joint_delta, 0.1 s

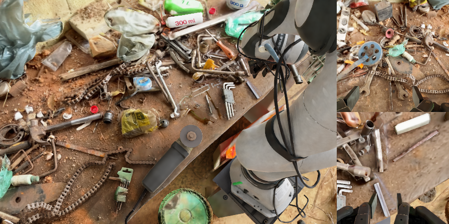R joints -40 6 -14 -155 4 159 -23, 233 -645 71, -1 1 -100, -57 -82 -1, 38. L joints 9 -63 5 -164 -2 127 10, 345 384 396, 46 0 -89, 4 -100 2, 89. Camera 69 9 970, 30 -28 -91, -68 -73 0

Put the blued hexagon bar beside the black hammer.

R498458498449468519431499
